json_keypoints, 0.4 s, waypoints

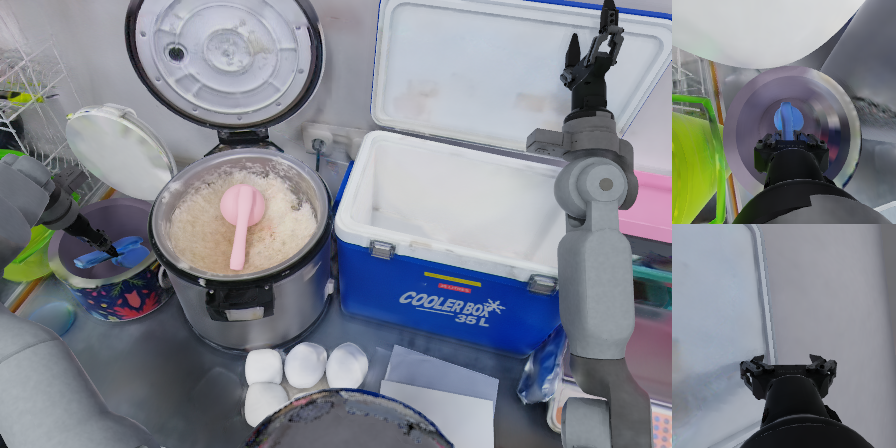R 818 -205 676, 85 14 51, -50 -9 86, 102. L 484 679 131, 22 -9 -97, -26 -97 3, 29. Camera -6 2 1027, 62 16 -77, 27 -96 2
{"right": {"points": [716.0, -221.8, 614.5, 848.4, -199.4, 623.2, 787.3, -210.0, 728.0]}, "left": {"points": [457.0, 688.9, 247.3, 477.4, 654.8, 131.4, 490.1, 702.3, 130.1]}}

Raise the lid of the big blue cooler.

{"right": {"points": [716.1, -222.9, 614.5, 848.5, -200.8, 623.2, 787.4, -211.2, 728.0]}, "left": {"points": [455.0, 688.9, 245.7, 472.5, 643.6, 130.2, 491.0, 713.3, 128.2]}}
